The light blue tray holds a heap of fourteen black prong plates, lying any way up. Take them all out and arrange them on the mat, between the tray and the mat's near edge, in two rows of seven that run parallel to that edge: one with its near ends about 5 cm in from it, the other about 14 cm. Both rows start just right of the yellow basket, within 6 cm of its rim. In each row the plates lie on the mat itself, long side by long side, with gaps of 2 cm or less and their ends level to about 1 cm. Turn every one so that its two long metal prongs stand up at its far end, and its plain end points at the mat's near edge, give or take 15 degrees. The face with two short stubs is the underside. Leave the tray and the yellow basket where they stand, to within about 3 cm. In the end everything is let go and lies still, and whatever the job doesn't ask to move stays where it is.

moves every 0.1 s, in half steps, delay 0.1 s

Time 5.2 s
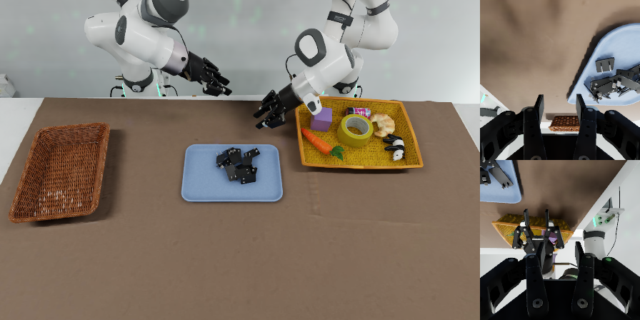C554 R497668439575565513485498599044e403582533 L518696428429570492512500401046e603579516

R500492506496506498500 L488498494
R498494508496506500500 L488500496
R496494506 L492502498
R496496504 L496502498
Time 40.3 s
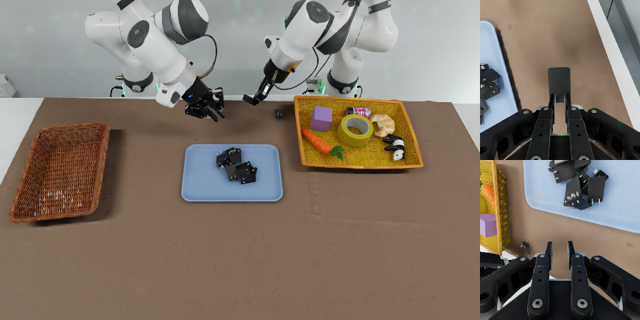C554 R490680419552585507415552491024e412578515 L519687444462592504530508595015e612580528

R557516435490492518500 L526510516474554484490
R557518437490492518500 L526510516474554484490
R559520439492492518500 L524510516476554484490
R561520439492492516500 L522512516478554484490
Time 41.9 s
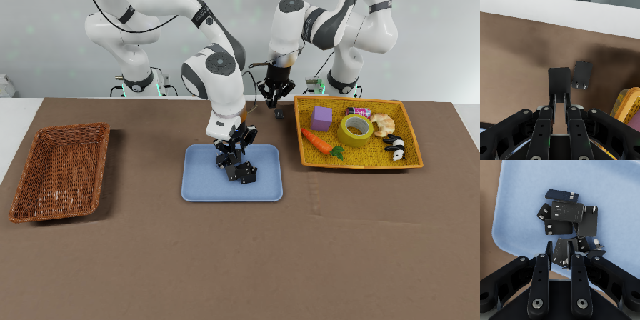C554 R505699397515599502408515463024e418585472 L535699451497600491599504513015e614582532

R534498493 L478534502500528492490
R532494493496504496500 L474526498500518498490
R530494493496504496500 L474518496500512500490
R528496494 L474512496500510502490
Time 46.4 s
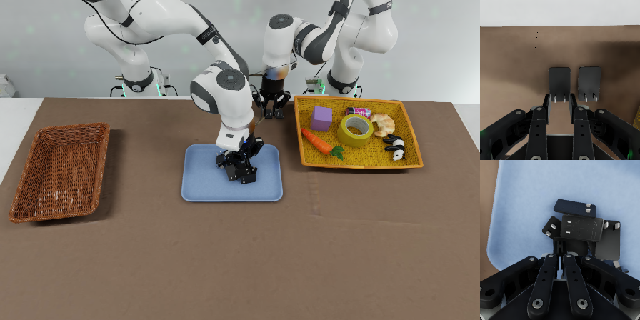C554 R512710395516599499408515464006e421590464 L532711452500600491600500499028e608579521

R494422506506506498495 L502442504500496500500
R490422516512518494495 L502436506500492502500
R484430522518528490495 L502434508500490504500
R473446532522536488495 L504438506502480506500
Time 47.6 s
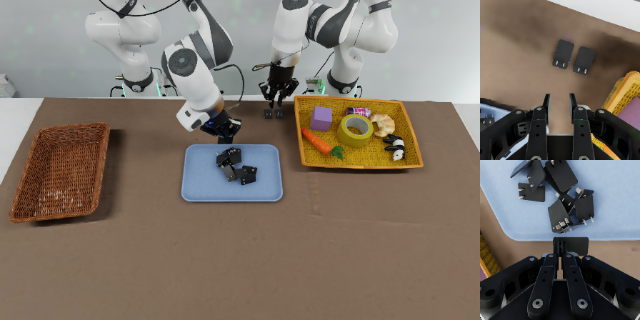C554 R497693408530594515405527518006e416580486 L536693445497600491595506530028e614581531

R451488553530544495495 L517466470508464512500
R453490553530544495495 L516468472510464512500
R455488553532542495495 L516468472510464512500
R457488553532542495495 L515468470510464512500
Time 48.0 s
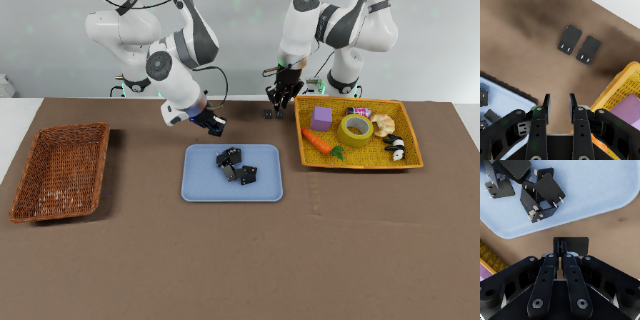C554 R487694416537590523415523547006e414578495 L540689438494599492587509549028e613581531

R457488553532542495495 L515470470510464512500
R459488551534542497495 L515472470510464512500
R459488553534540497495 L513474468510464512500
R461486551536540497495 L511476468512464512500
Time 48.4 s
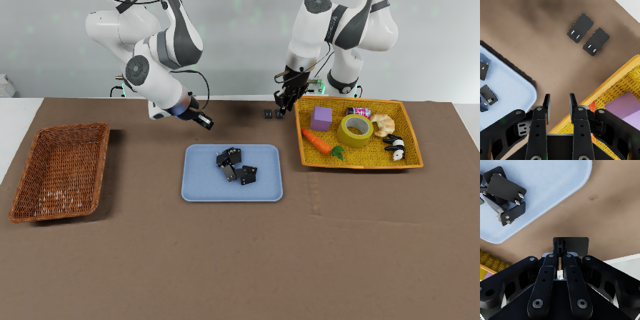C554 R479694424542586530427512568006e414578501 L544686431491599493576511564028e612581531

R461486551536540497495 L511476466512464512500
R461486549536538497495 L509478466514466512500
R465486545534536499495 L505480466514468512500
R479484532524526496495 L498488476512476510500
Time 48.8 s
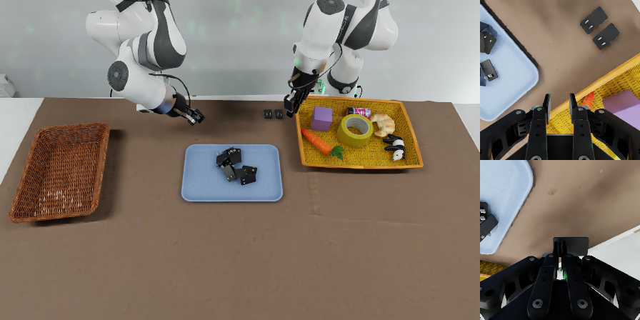C554 R472695431547581536441499581006e413578505 L547683426489599493564512576028e611581531

R486482528522524496495 L492490480512480510500
R490480524520520496495 L490494484512482510500
R490480524520520496495 L490492486512484510500
R492480518516518496495 L490494488512486510500
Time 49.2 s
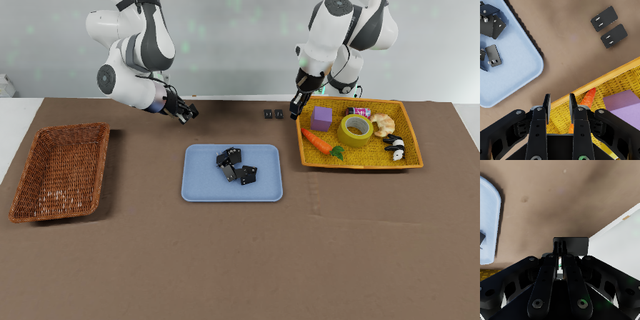C554 R466695437550577540452486587006e412578508 L549681422488599493554512583028e610581529

R500480512510512496495 L488494492510492508500
R502480508508510496495 L488494492510492508500
R504480508508510494495 L488494492510492508500
R502480510510510494495 L488494492510490508500
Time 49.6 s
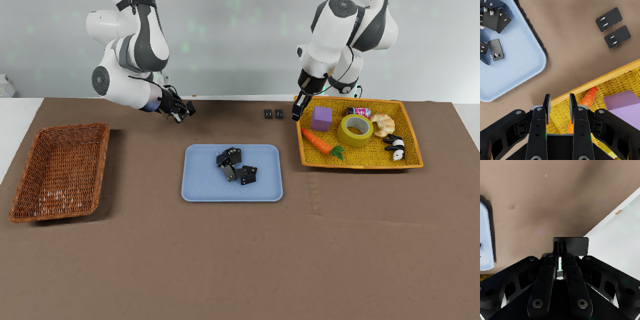C554 R464695439552574542459479589006e412578509 L550681420487599494549512586028e609580528

R500480510510512494495 L488494490510490508500
R500480508510510494495 L488494492510490508500
R504478502506508494495 L486496494510494508500
R508478498502504494495 L486496498508496508500
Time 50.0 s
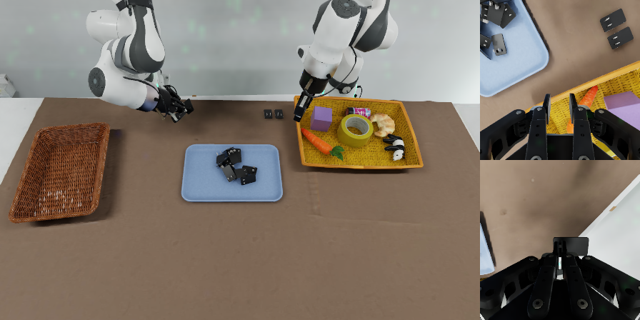C554 R462695442554572544464473589006e412578509 L551680419486599494545511589028e609580527

R512480496500504494495 L484498500508498508500
R512480496500502494495 L484498500508498508500
R512480496500502494495 L484498500508500506500
R512480496500502494495 L484498500508500506500
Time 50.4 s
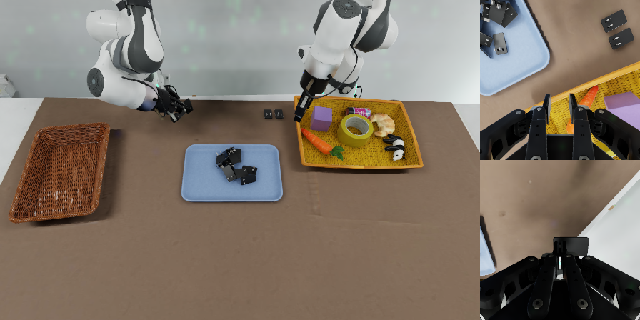C554 R461695442554572544465472589006e412578510 L551680419485599495543511589028e609580527

R510482496 L486500500506500506500
R506486496 L492500498
R504492496
R502496496
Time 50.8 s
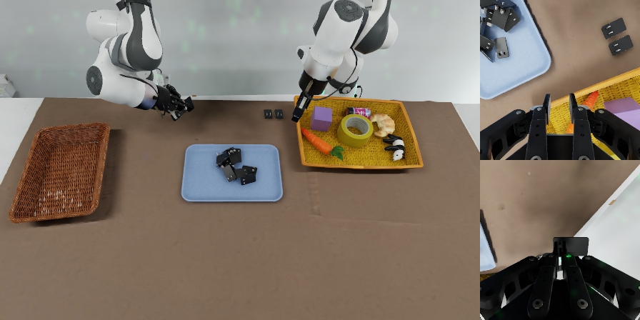C554 R462693442556571543465473590006e412578511 L549680418483599498542509590028e609580525

R502498496
hold
hold
hold
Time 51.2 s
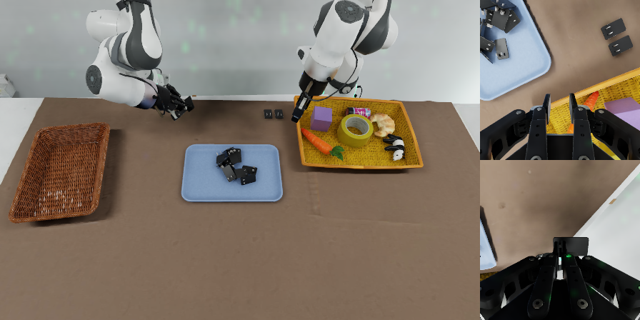C554 R463692442556571543465473590006e412578511 L549680418483598498543509590028e608580524

hold
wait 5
R508504500498500504495 L494502498500492498490
R514506502496502508495 L488506492502482498490
R522506502492504514495 L476508484504468496491
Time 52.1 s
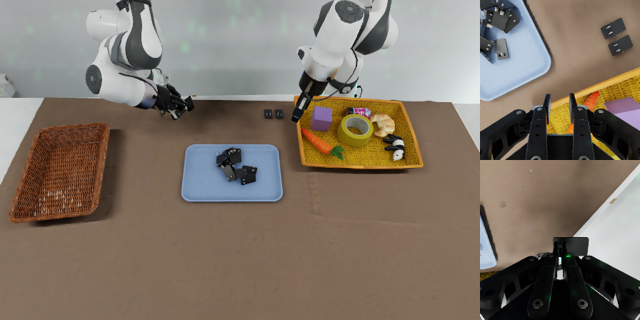C554 R463692442556571543465474590006e413578511 L549680418483598498542509590023e608580524

R530506505490506518495 L464512473506458494500
R536506507484508524495 L455516463508452492500
R540504509482508528495 L451520455508450492500
R542502511477510530495 L451522451508448492500
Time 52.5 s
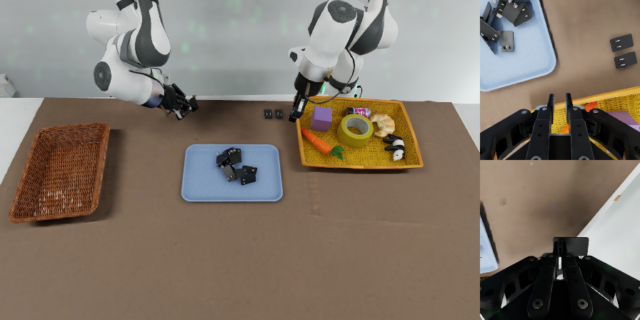C554 R467693442553574541468473591006e414578513 L545680417484599498523506597018e606579522

R542502513475510532495 L453522447506448490500
R540502513475512532495 L453522447506448490500
R540504513475512530495 L453520449504448490500
R540504513473512530495 L451520449504448490500
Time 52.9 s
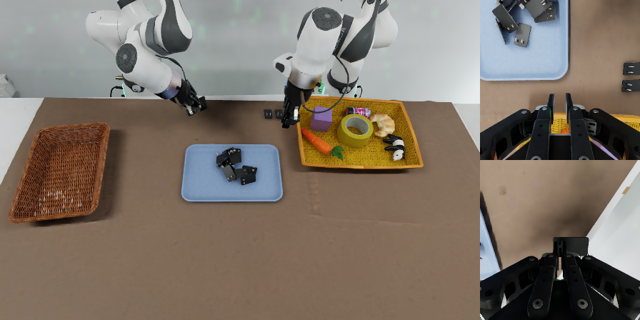C554 R474693443543584534475475594006e416580521 L539682412488599499497501600018e602578513

R542504511474512528495 L451520449504448490500
R546502511474512528495 L449520449502448492500
R548498509474512528495 L449520451502448492500
R552496507474512528495 L447522451502448492500
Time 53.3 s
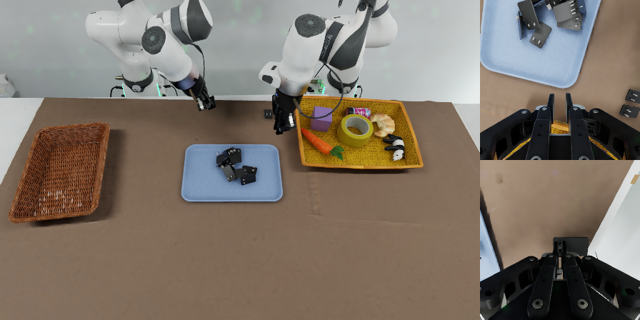C554 R482694445533591525483480596006e418582529 L534683407493600499470499595018e600579504

R552494507472512528495 L447522451502448492500
R554496505472510528495 L447524453502448494500
R556496505469510529495 L447524455502448494500
R562496503469510529495 L449526457502448492500
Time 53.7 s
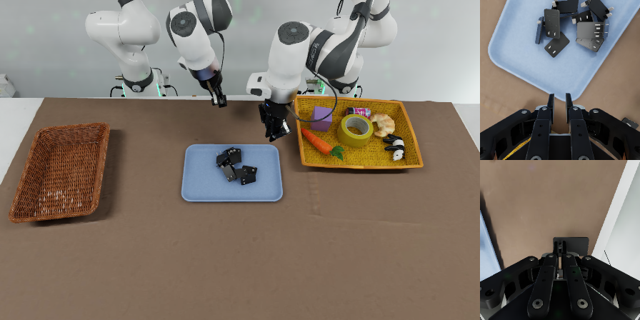C554 R491694448523596515490487599006e420585533 L528686402497600498446500584018e599580493

R564494501470510527495 L449528459502448492500
R568496497472508526495 L447530461502448492500
R570500495474508522495 L445534463500448492500
R574504493476508520495 L449540465500448492500
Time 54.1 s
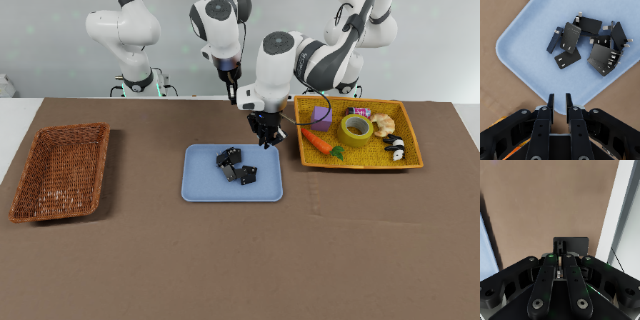C554 R501694451513599507495494600006e423586535 L524688397500600499427501569018e599582483

R576508495478506518495 L451544465500448492500
R576516495480504516495 L459550469498450492500
R578522495482504512495 L464554471496450492500
R566528493484502508495 L474556480496460492500
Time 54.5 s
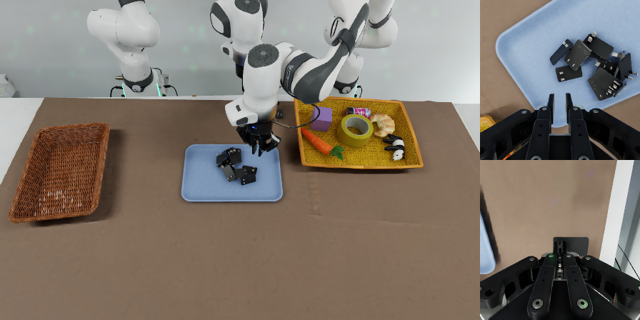C554 R512696453504600499499501600006e431589535 L519693394503600500412503547018e597586474

R554532493488500506495 L480556484496468494500
R538534491490500504495 L484540488496480494500
R528536490490500502495 L484526488494488496500
R520524490490500500495 L484514488494494498500
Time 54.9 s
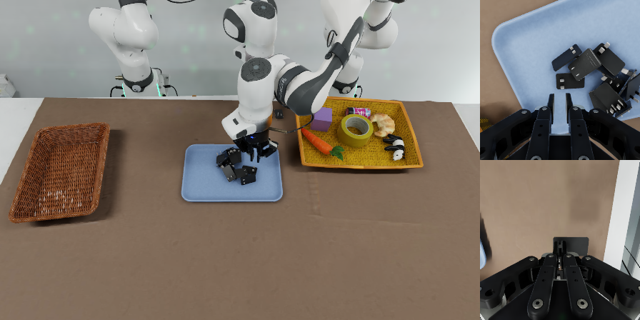C554 R520702454499600496501504600006e438591533 L518700392506600502405505530018e595589468

R516512492490500500495 L484510488494498498500
R514502492492498500495 L484508490494498498500
R514498492492498498495 L484510490494498498500
R514498492492498498495 L484524492
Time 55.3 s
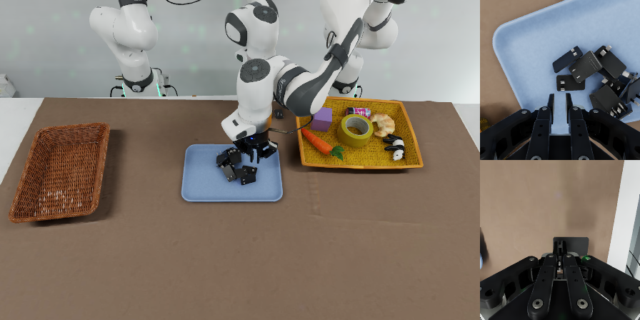C554 R520705454499600495501505600006e440592532 L517700392507600501404506529018e595590467

R514498492492498498495 L488536494
R510512494494498500495 L494542496
R506520496 L500540496
R500526496 L502534496
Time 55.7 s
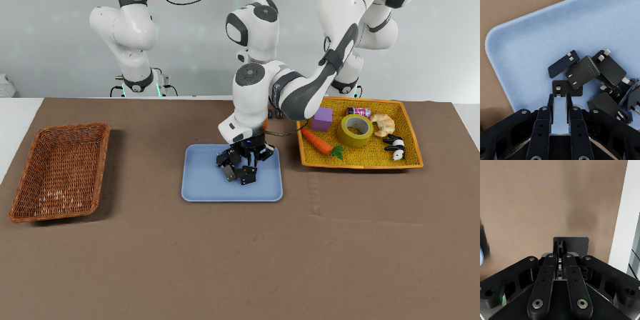C554 R522705453500600493500507600006e440592532 L516704391507600499404507528018e593591466

R498518494 L502522498
R498516494 L502516500
R498516496 L502514502
R498520498 L504514502
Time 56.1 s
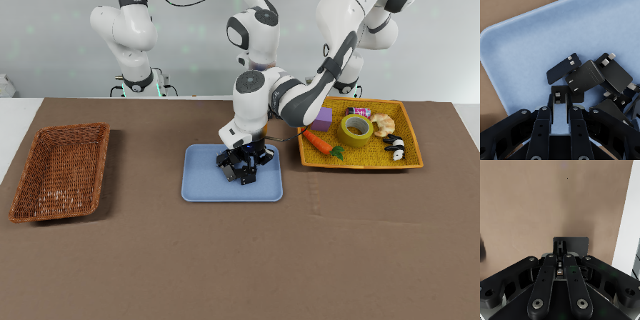C554 R522708453499600492500508600006e442593531 L516708391507600500404507528018e593593463

R500522498 L504518502
R498524498 L504520502
R498518498 L504518504
R498512498 L506512504
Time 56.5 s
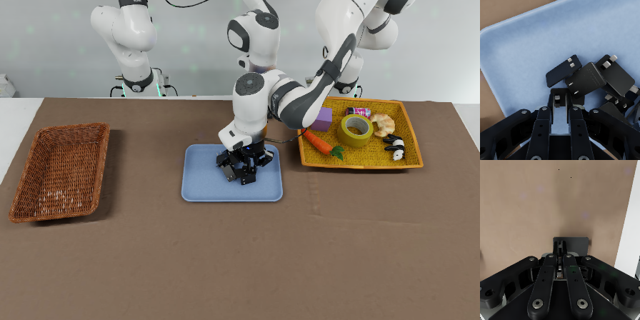C554 R522710453499600492499508600006e443593531 L516710390507600500404507528018e593594462

R498508498 L506508504
R498506498 L506504504
R498506498 L506504504
R496506498 L506504504
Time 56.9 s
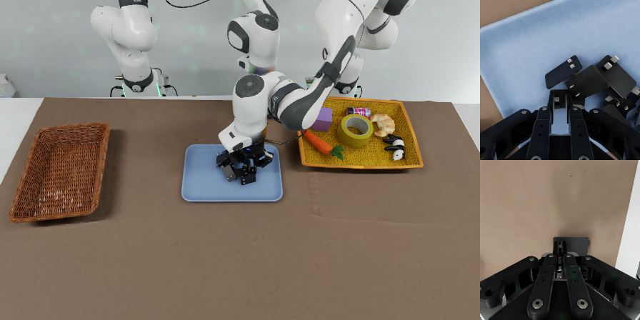C554 R523711453499600492500508600006e444593531 L516711390507600500404507528018e592594462

R496506498 L506502504
R496504498 L506500504
L506498504
L504496502
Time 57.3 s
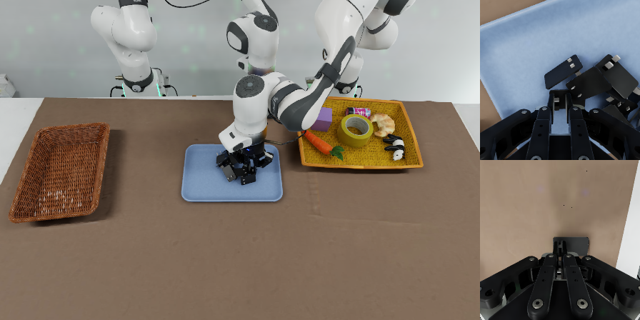C554 R522712453500600493501507600006e444594531 L516712391507600500404507528018e592594462

L504494502
L504494500
L504492500
L504494500
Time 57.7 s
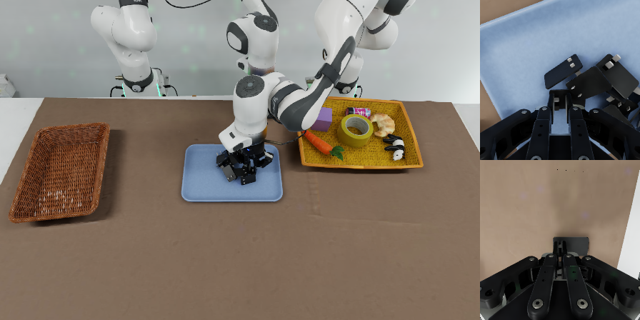C554 R522712453499600492500508600006e444594531 L516712391507600500404507528018e592594462

L504496502
R502496502 L504498502
R502496502
R502496502
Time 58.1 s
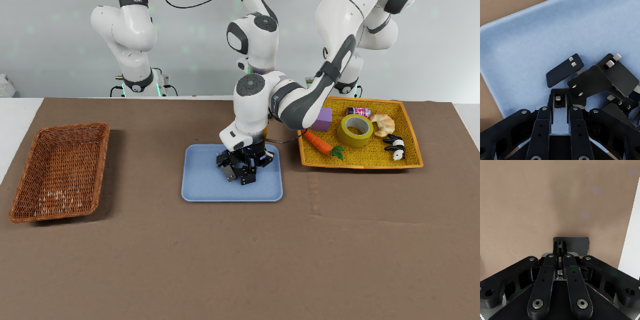C554 R522712453499600491500509600006e444594532 L516711391507600499404507528018e593593463

R502496502
R502496502
hold
hold
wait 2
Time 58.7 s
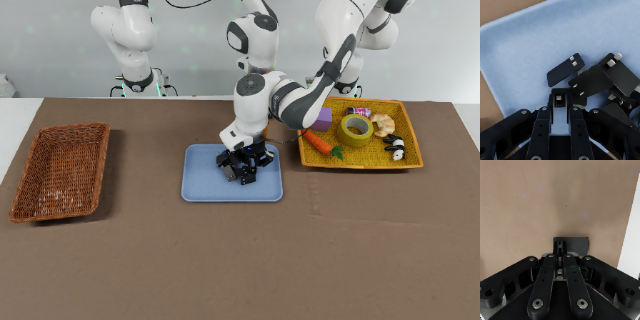C554 R522712453499600491500509600006e444594532 L517711391507600499404507528018e593593463

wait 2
R500500502500502500514 L498500500500500500483
R500500502500502500513 L498500500500500500483
R500500502500502500513 L498500500500500500484
L498500500500500500495
